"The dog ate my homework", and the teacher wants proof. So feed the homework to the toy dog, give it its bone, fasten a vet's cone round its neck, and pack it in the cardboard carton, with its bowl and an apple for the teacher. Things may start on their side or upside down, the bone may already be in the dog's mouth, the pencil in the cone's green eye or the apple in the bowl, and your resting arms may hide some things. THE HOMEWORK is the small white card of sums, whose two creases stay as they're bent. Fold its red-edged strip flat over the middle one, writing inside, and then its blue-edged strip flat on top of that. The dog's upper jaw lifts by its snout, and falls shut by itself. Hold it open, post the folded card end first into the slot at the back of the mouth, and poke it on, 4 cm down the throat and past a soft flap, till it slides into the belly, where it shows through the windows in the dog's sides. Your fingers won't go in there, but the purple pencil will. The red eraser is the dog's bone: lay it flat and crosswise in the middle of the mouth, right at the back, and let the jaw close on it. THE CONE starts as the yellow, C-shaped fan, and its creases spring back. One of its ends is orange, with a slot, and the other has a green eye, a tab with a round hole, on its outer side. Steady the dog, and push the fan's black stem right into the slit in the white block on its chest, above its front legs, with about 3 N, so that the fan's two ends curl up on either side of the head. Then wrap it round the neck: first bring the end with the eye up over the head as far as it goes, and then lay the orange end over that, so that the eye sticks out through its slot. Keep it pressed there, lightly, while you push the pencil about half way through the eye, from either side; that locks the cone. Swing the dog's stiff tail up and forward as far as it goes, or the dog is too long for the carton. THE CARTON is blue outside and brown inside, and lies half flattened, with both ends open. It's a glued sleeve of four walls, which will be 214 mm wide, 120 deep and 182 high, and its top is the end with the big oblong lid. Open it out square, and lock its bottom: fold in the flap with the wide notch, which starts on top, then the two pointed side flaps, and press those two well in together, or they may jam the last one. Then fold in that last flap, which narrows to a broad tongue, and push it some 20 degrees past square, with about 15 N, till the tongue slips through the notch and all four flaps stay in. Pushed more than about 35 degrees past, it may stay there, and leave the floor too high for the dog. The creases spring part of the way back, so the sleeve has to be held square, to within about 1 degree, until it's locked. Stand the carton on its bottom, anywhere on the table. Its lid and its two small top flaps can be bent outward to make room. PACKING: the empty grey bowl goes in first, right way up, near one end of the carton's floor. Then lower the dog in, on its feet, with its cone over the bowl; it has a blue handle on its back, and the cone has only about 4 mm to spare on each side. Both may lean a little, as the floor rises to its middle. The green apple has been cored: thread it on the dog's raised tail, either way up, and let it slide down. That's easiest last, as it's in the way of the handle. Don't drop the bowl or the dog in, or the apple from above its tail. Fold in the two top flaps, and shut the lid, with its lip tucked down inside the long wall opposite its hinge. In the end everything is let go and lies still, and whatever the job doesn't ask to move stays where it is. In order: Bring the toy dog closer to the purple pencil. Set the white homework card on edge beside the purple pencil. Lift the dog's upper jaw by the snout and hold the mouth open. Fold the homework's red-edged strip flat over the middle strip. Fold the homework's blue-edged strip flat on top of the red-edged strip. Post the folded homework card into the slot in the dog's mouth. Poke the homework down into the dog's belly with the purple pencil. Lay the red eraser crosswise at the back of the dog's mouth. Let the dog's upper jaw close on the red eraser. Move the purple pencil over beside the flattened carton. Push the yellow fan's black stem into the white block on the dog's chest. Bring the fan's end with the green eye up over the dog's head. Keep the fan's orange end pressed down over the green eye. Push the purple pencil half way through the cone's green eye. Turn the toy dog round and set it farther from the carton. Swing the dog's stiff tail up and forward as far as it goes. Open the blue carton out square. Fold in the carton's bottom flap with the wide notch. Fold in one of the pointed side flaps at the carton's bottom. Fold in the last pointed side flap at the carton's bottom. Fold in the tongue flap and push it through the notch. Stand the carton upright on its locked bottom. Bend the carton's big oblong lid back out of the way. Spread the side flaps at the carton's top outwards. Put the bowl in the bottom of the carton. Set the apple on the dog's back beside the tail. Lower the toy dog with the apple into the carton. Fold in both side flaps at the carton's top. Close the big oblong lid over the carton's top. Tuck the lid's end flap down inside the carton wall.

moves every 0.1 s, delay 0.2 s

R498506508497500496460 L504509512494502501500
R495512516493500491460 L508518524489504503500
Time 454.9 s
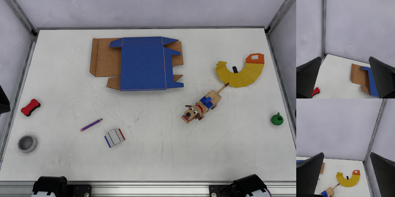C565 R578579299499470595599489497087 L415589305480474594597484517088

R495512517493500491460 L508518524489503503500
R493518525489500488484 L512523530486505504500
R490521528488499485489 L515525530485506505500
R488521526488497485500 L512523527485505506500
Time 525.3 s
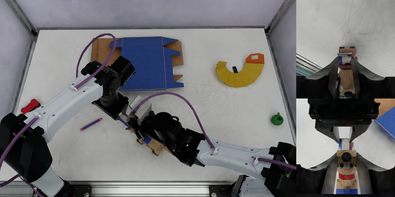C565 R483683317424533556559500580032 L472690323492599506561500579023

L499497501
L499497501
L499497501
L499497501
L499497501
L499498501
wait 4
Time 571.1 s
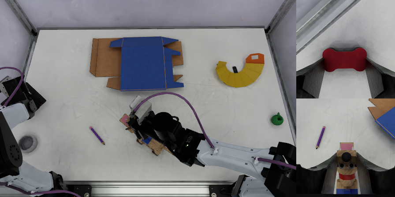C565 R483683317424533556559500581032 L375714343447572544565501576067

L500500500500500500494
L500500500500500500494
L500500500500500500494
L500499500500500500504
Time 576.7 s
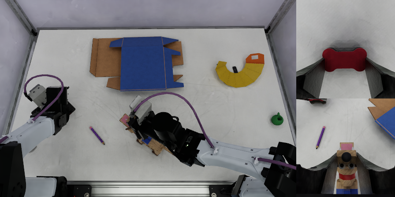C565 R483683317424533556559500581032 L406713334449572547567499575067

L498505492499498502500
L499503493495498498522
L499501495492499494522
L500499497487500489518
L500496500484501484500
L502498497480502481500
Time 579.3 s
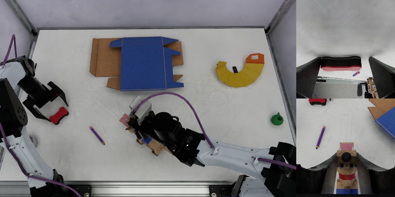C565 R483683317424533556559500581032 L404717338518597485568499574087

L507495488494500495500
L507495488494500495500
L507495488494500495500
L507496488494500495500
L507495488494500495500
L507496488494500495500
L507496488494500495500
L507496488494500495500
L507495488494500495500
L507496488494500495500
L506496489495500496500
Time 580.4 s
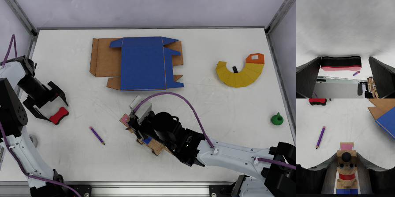C565 R483683317424533556559500581032 L404717337518597484568499573087

L505495491495499496500
L505495491496499496500
L505495491496499496500
L505495491496500497500
L505496491496500497500
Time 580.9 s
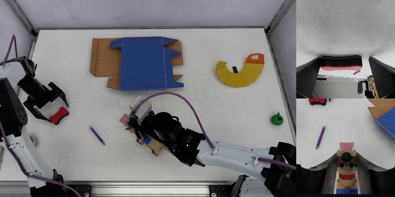C565 R483683317424533556559500581032 L404718337520597483568499573087

L505496491496500497500
L505496491496500497500
L505496491496500497500
L505496491496500497500
L505496492496500497500
L504496493496500498500
L503498495497500498500
L501499497
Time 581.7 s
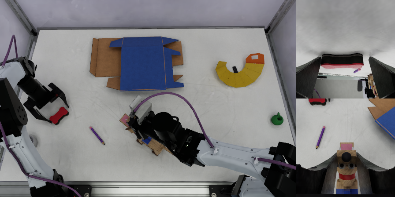C565 R483683317424533556559500581032 L405717335522596481568500573087

hold
hold
hold
hold
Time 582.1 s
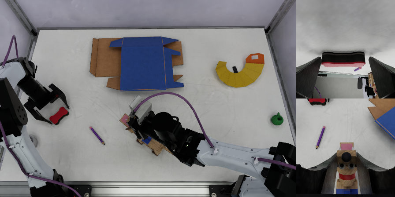C565 R483683317424533556559500581032 L406717335522595479568500573087

L500499501500499500494
L500499501500499500494
L500499501500499500488
L500499501500499500488
L500500501500500500488
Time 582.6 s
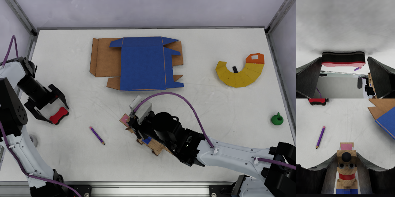C565 R483683317424533556559500581032 L406717335523595479568500573081

L500500500500499500488
L500500500500500500488
L500500500500500500488
L500500500500500501488
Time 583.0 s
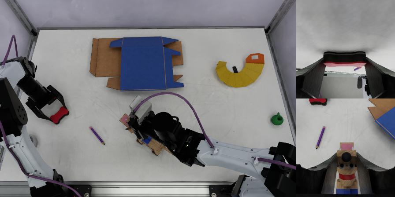C565 R483683317424533556559500581032 L406716335523595479568500573068

L500500500500500501494
L500500500500500500494
L500500500500500500494
L500500500500500501504
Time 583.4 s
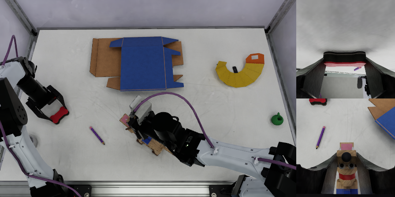C565 R483683317424533556559500581032 L406716335523595479568500573067

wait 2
L500487500
L501475499
L504469499
L508467498502499501500
L519468496503499503500
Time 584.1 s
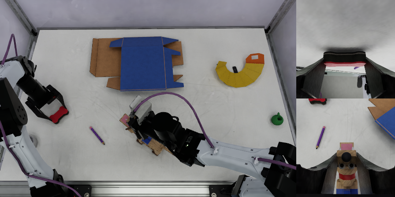C565 R483683317424533556559500581032 L406715335523595478568500573067

L530468496505499504500
L541470494506498505500
L549474491505497505500
L548478491505496505500
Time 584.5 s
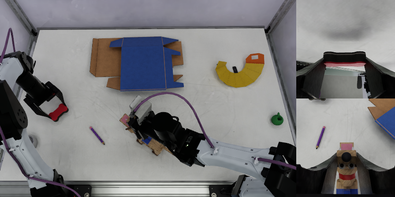C565 R483683317424533556559500581032 L409708334521596480568500573067

L546480494506494505500
L544481496506494505500
L545481496507493505500
L532486498506494504500
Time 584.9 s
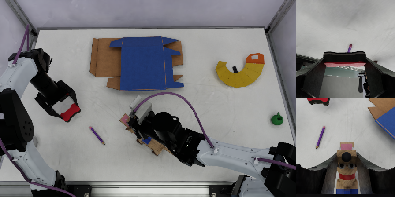C565 R483683317424533556559500581032 L424701331517597482569501572067

L532487496506494505500
L534486497506494505500
L539484495506494506500
L532487496506495505500
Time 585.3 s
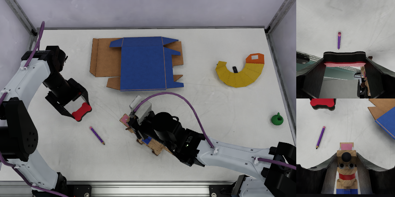C565 R483683317424533556559500581032 L435696330515598486568500573067

L531485495506494505500
L530484496506493506500
L535482495507493507500
L529483496506495505500
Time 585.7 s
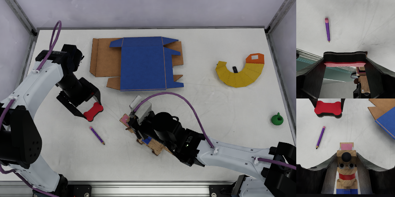C565 R483683317424533556559500581032 L447693329512599489567500574067

L530479499508495505500
L528478501508493505500
L526479501508494505500
L528480498508495505500
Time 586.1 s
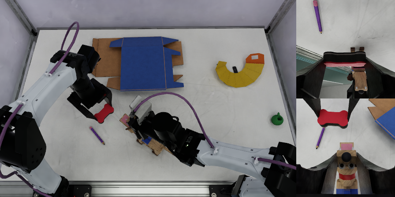C565 R483683317424533556559500581032 L457690327508599491566502575067

L523482498507495504500
L517485500506494504500
L514490500506494503500
L512495499505495503500
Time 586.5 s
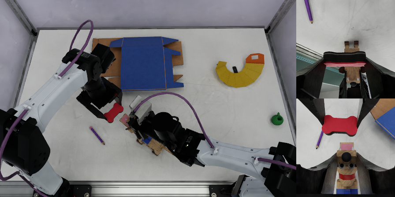C565 R483683317424533556559500581032 L466686325505600494566501575067

L511499498505496503500
L509499499504497503500
L507500499504497502500
L505502500504497502500
